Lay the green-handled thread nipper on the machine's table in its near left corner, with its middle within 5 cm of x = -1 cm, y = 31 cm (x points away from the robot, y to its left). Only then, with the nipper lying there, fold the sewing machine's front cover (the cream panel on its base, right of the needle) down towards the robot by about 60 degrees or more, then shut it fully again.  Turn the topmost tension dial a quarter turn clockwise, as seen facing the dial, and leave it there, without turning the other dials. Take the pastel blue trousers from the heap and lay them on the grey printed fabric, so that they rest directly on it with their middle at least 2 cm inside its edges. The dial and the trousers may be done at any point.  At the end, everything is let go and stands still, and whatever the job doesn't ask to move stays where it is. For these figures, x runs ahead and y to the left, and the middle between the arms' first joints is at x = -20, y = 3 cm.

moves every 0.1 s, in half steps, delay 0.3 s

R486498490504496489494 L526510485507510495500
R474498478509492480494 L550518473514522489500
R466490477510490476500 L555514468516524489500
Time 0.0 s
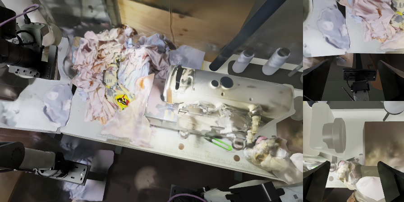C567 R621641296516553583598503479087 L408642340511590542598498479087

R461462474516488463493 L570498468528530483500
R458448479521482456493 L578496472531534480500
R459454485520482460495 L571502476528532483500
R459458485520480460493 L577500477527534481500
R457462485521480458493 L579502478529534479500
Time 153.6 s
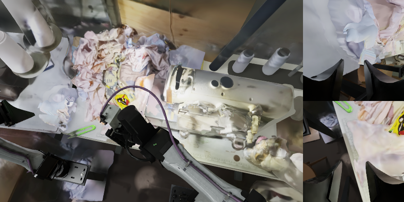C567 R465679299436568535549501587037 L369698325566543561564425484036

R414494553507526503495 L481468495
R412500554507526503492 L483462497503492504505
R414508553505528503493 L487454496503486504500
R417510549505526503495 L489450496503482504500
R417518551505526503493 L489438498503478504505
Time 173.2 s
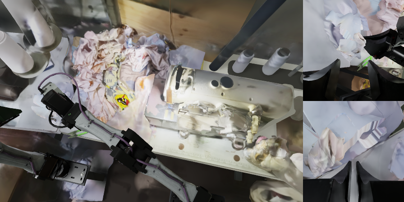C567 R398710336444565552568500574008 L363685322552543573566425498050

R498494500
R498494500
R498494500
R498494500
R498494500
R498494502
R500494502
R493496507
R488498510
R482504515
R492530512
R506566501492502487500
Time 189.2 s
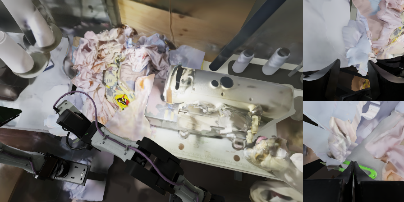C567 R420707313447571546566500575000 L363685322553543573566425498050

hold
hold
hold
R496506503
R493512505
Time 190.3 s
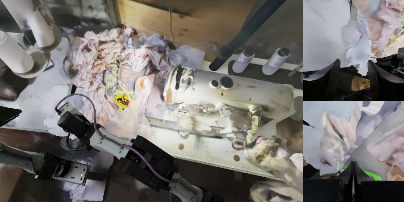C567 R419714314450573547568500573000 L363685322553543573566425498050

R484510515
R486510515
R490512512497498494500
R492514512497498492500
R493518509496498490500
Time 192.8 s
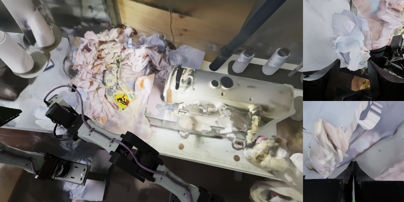C567 R406714323448571548568500573000 L363685322553543573566425498050

R505512495
R505512495
R505510495
R505510495
R505510495
R503510495
R505510495
R503510495
R503510495
R503508495
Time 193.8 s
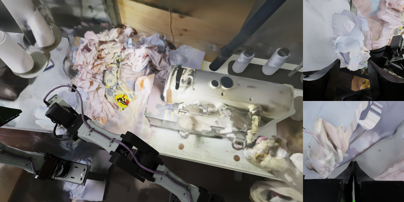C567 R406714323449571548568499573000 L363685322553543573566425498050

R501508496
R501508496
R502508498
R502508498
R502508498
R502508498
R502508498
R502508498
R502508498
R498508502
R495508509
R492508514
R493508517
R494508521
R494510523
R494510525
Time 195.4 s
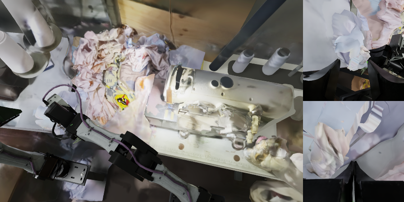C567 R404714324449572547568500574000 L363685322553543573566425498050

R496510525
R498510525
R498510523
R501510520
R501510520
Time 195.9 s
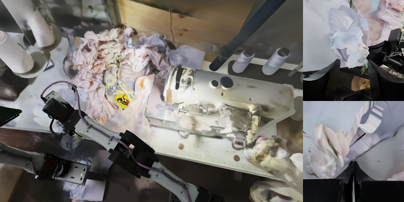C567 R402714327448572547568500574000 L363685322553543573566425498050

R501510520
R502510522
R503510518
R506510513
R506510511
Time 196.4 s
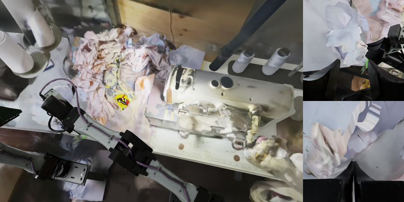C567 R401714330448572547567501574000 L363685322553543573566425498050

R506510511
R506510511
R506510511
R506510511
R506510511
R506510509
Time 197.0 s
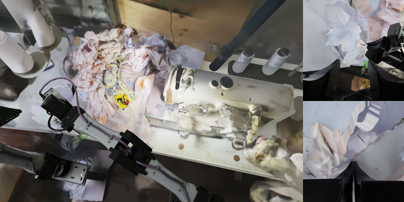C567 R400714330448572546567500574000 L363685322553543573566425498050

R508510509
R507510507
R507510507
R505510505
R505510505
R507510505
R505510505
R505510505
R505510505
R505510505
R507510505
R511504502
R516500497
R521494492
R526488487
R532482484
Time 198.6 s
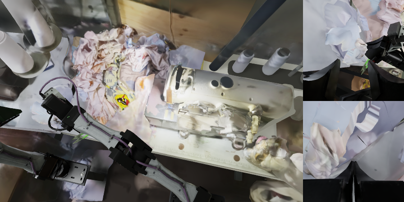C567 R400714331447571547567501574000 L363685322553543573566425498050

R537478479497502494500
R533478480497500492500
R528478483497500492500
R520478484497500494500
R520478484497500494500
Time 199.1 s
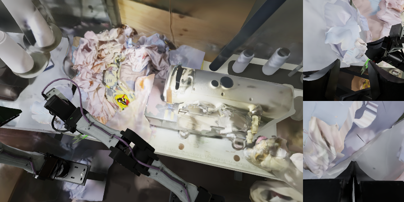C567 R402714330447570548567501574000 L363685322553543573566425498050

R520478486497500494500
R520478486497500494500
R520478486497500494500
R520478486497500494500
R516478487
R514478487
R510478490
R507478491
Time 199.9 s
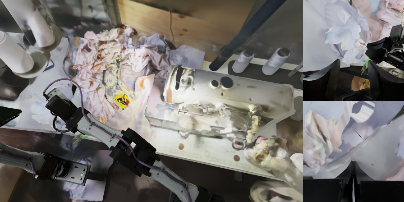C567 R404714330447571547567501574000 L363685322553543573566425498050

R501478494
R499478494
R495478497
R492478499
R488478502503500506500
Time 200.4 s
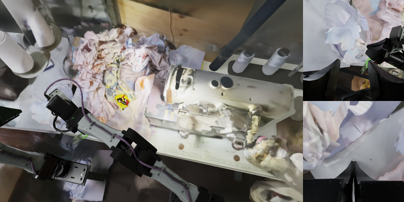C567 R406714328450573546567500574000 L363685322553543573566425498050

R488478502505500505500
R486478502505500505500
R486480502505500505500
R489480506505500505500
R489480508505502505500
R500462500505502505500
R510444490505502505500
R519430481506500509500
R516414477509500515500
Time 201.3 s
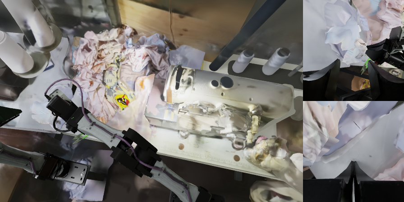C567 R407714328451575545567500574000 L363685322553543573566425498050

R513414471514496522500
R507420468517494530500
R508436462519492529500
R504444465520488531500
R502446465520488533500
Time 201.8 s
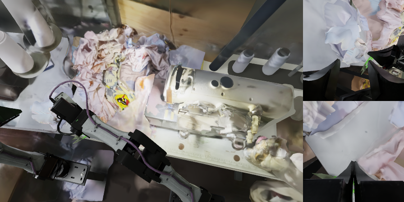C567 R420709318454578543567499575000 L363685322553543573566425498050

R502444467520488533500
R483440483520490531500
R476444488518490531500
R474452490518490531500
R483464487515490526500
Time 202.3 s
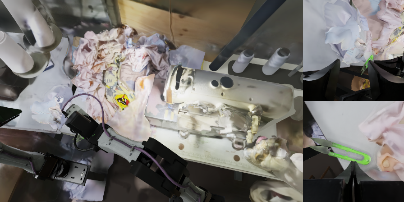C567 R431709309451576543564498577000 L363685322553543573566425498050

R476470490512492524500
R463468498512492524500
R462470501512494524500
R464470502510494523500
R466472502510494523500
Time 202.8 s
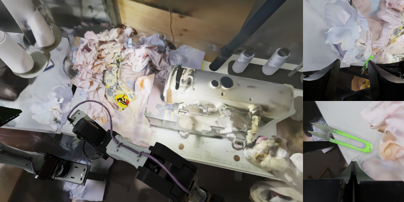C567 R434711305448573544562497578000 L363685322553543573566425498050

R466474504510494521500
R466476502510494521500
R464476504508494521500
R464474504508494521500
R464472504508496521500
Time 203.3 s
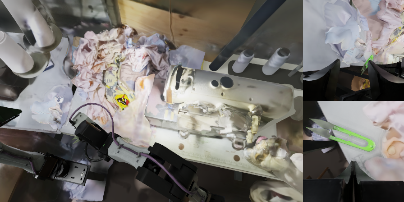C567 R435713304447573544562497579000 L363685322553543573566425498050

R464472504507496519500
R464472504507496519500
R464470504507496519500
R464470504507496519500
R466472506507496517500
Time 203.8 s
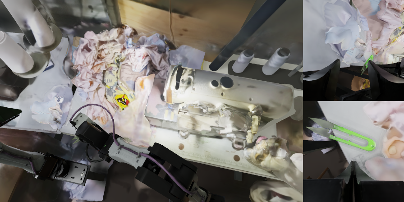C567 R435713304447572544562497579000 L363685322553543573566425498050

R472476505507496515500
R481480505504498511500
R487486504503498508500
R492490503
R496494503
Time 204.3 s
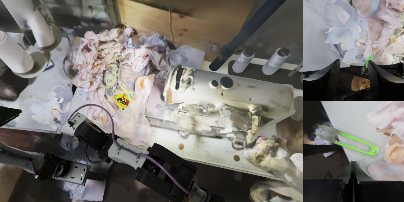C567 R431711305442568545560499580000 L363685322553543573566425498050

R500496500
hold
hold
R498506500
R496514501
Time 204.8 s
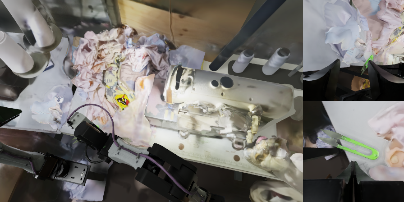C567 R430710305440566545560500580000 L363685322553543573566425498050

R494522503
R492532503
R488538502
R486546502
R482550503497500494500
R479546508497502494500
R474536513
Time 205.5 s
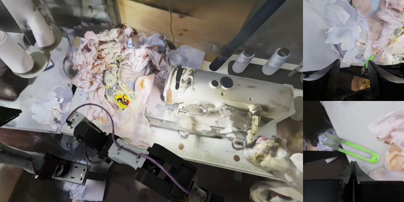C567 R428709305438564546560500580000 L363685322553543573566425498050

R470526515
R472528515
R478534514497502492500
R482542513494502491500
R488546510494502489500
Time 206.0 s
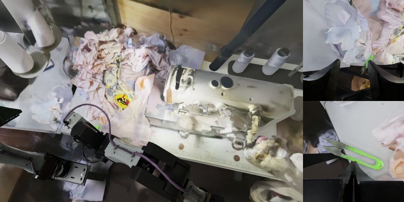C567 R423709307437562546559501581000 L363685322553543573566425498050

R495548507494502489500
R497550507494502487500
R495550507494502487500
R495548507494502487500
R501550504494502487500
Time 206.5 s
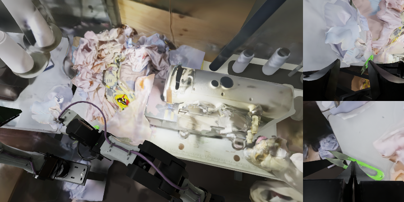C567 R420709309436561546559501581000 L363685322553543573566425498050

R506550501494502487500
R508552501494502487500
R508552501494502487500
R508552501494502487500
R508546501494502489500
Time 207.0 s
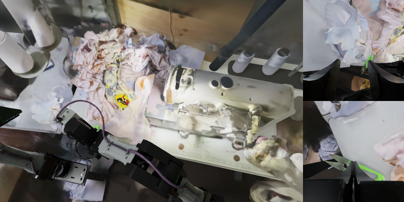C567 R418709310436561546559501581000 L363685322553543573566425498050

R508530501497502492500
R510522500497502492500
R510522500497502492500
R510522498497502492500
R512522498497502494500
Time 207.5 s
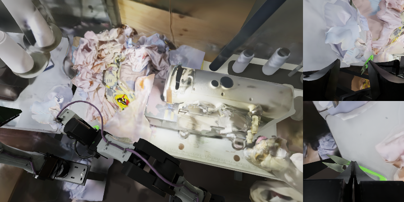C567 R418712310437563545559500581000 L363685322553543573566425498050

R511520496497502494500
R511520496497502494500
R511520496497502494500
R511520496497502494500
R511520496497502494500
R511520496497502494500
R515500495497502494500
R519482493497502494500
R527468489
R536458484
R551460477
R558464474
R543470480
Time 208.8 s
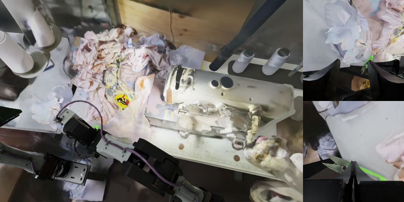C567 R419712309438565545559500581000 L363685322553543573566425498050

R528478487
R513488494503500506500
R509496494
R509496494
R509502494
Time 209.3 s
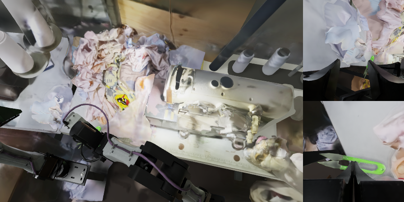C567 R426712306440566545559500581000 L363685322553543573566425498050

R511510494
R511514494
R511520494
R513526494
R513532492
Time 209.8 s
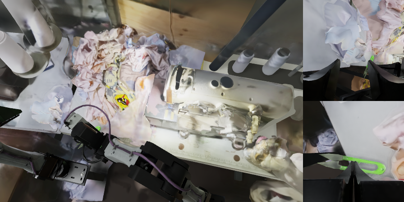C567 R425712306438564546559500581000 L363685322553543573566425498050

R515534491497500494500
R515532491495500493500
R517532491495500493500
R518532489494500491500
R518532489494500491500
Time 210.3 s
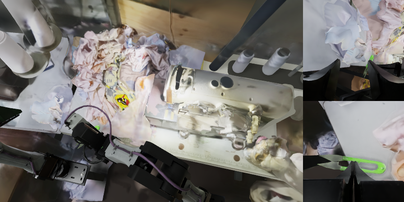C567 R424712307436562547559500580000 L363685322553543573566425498050

R518532489494500491500
R518532489494500491500
R518532489494500491500
R518532489494500491500
R519532491494500491500
R521532490494500491500
R518532489494500491500
R518532489494500491500
R518532489494500491500
R513532492494500491500
R505532495494500491500
R498532498494500491500
R494532501494500491500
R496532499492500489500
R498532498492498487500
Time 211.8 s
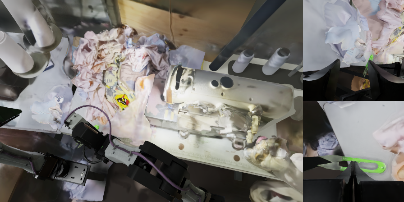C567 R422712308436560547560500580000 L363685322553543573566425498050

R500532498492498487500
R498532500492498487500
R500532498492498489500
R500532498492498489500
R504532497492498489500
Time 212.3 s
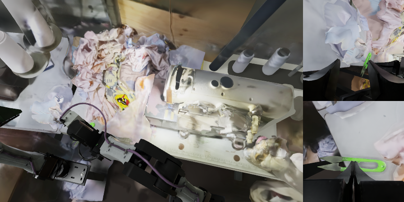C567 R419712310436561547560500580000 L363685322553543573566425498050

R504532497492498489500
R504534499492498489500
R504534499492498489500
R510534496492498489500
R513534494492498489500
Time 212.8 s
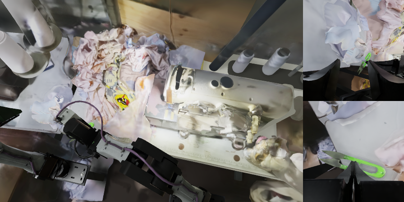C567 R416712312436561548560500580000 L363685322553543573566425498050

R517534491492498487500
R517534491492498489500
R517534491492498489500
R517534491492498489500
R519534491492498489500
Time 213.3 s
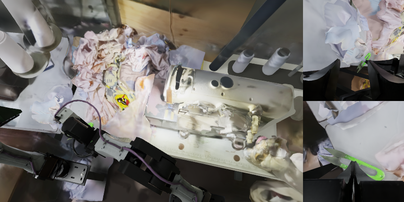C567 R415712312436560548560500580000 L363685322553543573566425498050

R519534491492498489500
R519534491492498489500
R519534491492498489500
R517534491492498489500
R519534491492498489500
R519534491492498489500
R513526494494498491500
R510518496495500493500
R504510499497500496500
R498504500
R496492503498500498500
R494480503498500500500
R496466503
R494452503
R493436505
R493424505
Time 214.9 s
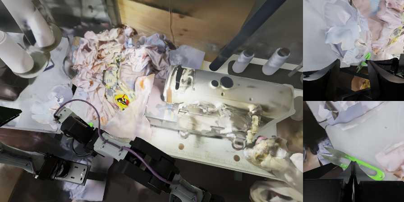C567 R414712312437562547560500580000 L363685322553543573566425498050

R489424506503500508500
R487426508504500511500
R483424509507500515500
R482424511507500515500
R482424511507500515500
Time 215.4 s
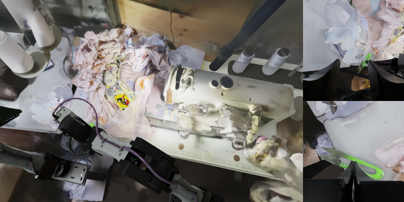C567 R416712312441567545560499580000 L363685322553543573566425498050

R482424511507500515500
R482426511507500517500
R480426512509500517500
R478428512509500519500
R478442512507500517500
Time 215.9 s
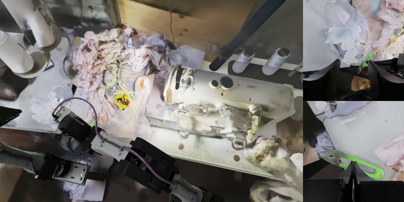C567 R417712311442568545560498580000 L363685322553543573566425498050

R481462509506500513500
R487484508503500508500
R493498505
R495500505
R496502503
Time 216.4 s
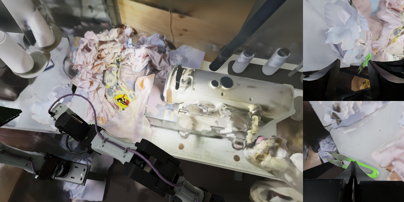C567 R414703312438563547560500580000 L363685322553543573566425498050

R496504503
R498504500
R500506500
R500508498
R502508500
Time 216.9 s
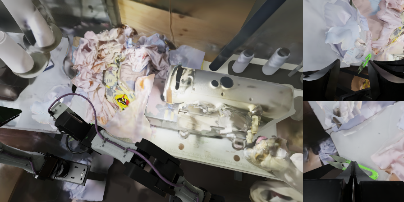C567 R414702313437561548560500580000 L363685322553543573566425498050

R502508500
R502508498
R523480490498500498508
R545452480497498496508
R568428470495498493511
R583410463494498491508
R592416458494496489512
R603442452491494483508
R611478450489494482519
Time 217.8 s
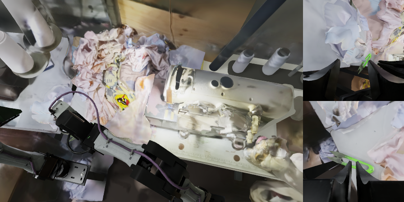C567 R420688312436559549561501579014 L363685322553543573566425498050

R612496452488494480515
R602506456491494481509
R598506457493494485514
R600506456494492487514
R596508459494492487509
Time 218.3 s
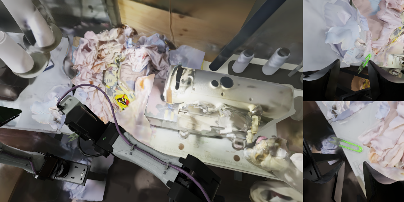C567 R436677307438561548562501578036 L363685322553543573566425498050

R597504461494492489514
R593506462496492489514
R591512460494492489509
R567518464494492489500
R557522466494492487514
